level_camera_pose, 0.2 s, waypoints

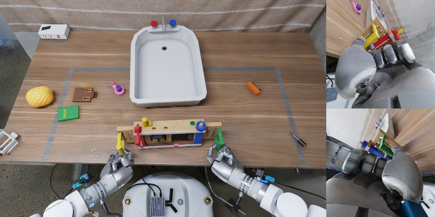R 197 756 233, 3 15 99, 100 -1 -3, 17, tips -46 -148 231, -44 -171 231, -20 -142 134, 1 -143 131, 21 -149 123. L -166 765 216, -14 16 98, 99 -2 14, 16, tips -63 152 217, -62 177 218, -32 149 122, -11 150 120, 9 156 112. Camera 845, -1 89 46, 100 1 0
R549689308503515599600499497017t500500500i500500500m500500500r500500500l500500500 L458691304486516598599498514016t500500500i500500500m500500500r500500500l500500500

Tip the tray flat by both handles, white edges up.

R548684312504526597600499496000 L458686310488524596599500512000
